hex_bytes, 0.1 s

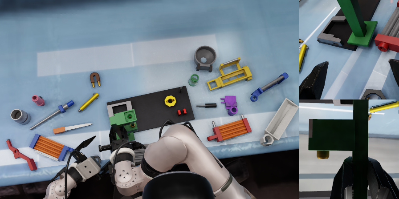R -89 800 150, -21 51 83, -97 1 -25, 16. L -149 915 100, 56 48 68, 62 30 -73, 83. Camera 952, 0 96 28, 100 0 0

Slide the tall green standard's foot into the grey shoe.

7F980F7FF7F8801804FFF800800800800800800002
